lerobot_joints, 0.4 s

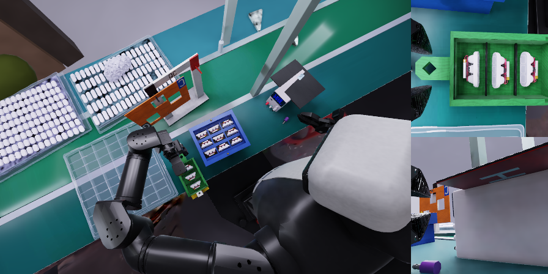R joints 41 -38 -15 -70 -91 45 76, 192 -387 100, 84 54 7, 1 12 -99, 20. L joints -68 54 -88 -83 -30 -60 -66, 347 274 68, -20 2 -98, 7 100 0, 42. Camera 227 192 927, 16 -10 -98, -53 -85 0
{"right_j1.pos": 41.4, "right_j2.pos": -37.7, "right_j3.pos": -15.3, "right_j4.pos": -69.9, "right_j5.pos": -91.2, "right_j6.pos": 44.7, "right_j7.pos": 76.5, "right_grip.pos": 21, "left_j1.pos": -67.8, "left_j2.pos": 54.1, "left_j3.pos": -88.3, "left_j4.pos": -83.1, "left_j5.pos": -30.4, "left_j6.pos": -59.9, "left_j7.pos": -66.0, "left_grip.pos": 45}

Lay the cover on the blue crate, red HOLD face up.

{"right_j1.pos": 34.4, "right_j2.pos": -49.7, "right_j3.pos": -21.1, "right_j4.pos": -50.3, "right_j5.pos": -85.2, "right_j6.pos": 53.1, "right_j7.pos": 85.8, "right_grip.pos": 22, "left_j1.pos": -67.8, "left_j2.pos": 54.1, "left_j3.pos": -88.3, "left_j4.pos": -83.1, "left_j5.pos": -30.4, "left_j6.pos": -59.9, "left_j7.pos": -66.0, "left_grip.pos": 46}
